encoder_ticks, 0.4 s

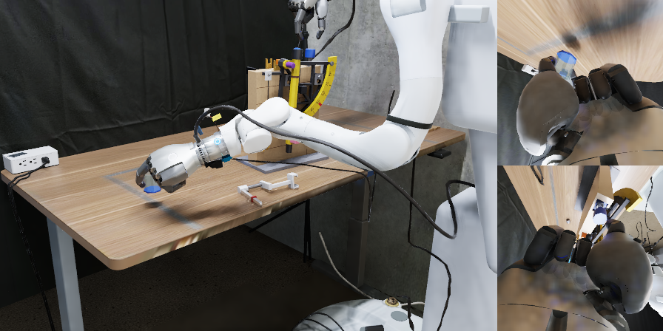R joints 34 -48 -83 -72 19 61 58, 511 -76 377, 0 -1 -100, -44 -90 1, 43, tips -85 -137 224, -81 -189 225, -38 -138 130, -17 -140 127, 0 -149 119. L joints 67 5 -13 -114 37 54 8, 483 519 66, 60 -8 -79, -2 99 -11, 37, tips -58 147 220, -59 197 221, -22 149 125, -2 151 121, 15 158 110. Camera -520 1135 496, 69 -64 -32, -68 -73 0
2435,1502,1109,1229,2259,2742,2706,43,-85,-137,224,-81,-189,225,-38,-138,130,-17,-140,127,0,-149,119,2816,2107,1896,751,2469,2662,2144,37,-58,147,220,-59,197,221,-22,149,125,-2,151,121,15,158,110

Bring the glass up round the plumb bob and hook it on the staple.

2435,1502,1109,1229,2259,2742,2706,45,-85,-137,224,-81,-188,225,-38,-138,130,-17,-140,127,0,-149,119,2887,2118,1937,687,2475,2641,2114,0,-58,147,220,-59,197,221,-22,149,125,-2,151,121,15,158,110
